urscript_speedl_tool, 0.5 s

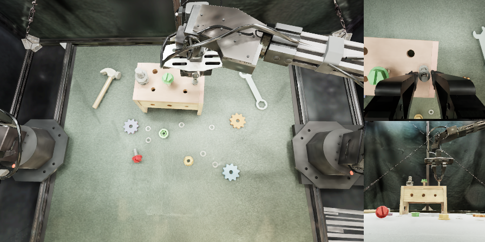R 16 462 250, 2 98 20, 100 -2 -2, 18. L -379 384 66, 20 98 -1, 3 1 100, 49. Camera 645, -4 97 25, 100 5 0

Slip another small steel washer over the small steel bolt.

speedl(in_tool([-0.005, -0.001, 0.024, -0.08, 0.02, -0.04]), a=5) # right
rq_move(237) # right
speedl(in_tool([0.000, 0.000, 0.000, 0.00, 0.00, 0.00]), a=5) # left
rq_move(38) # left
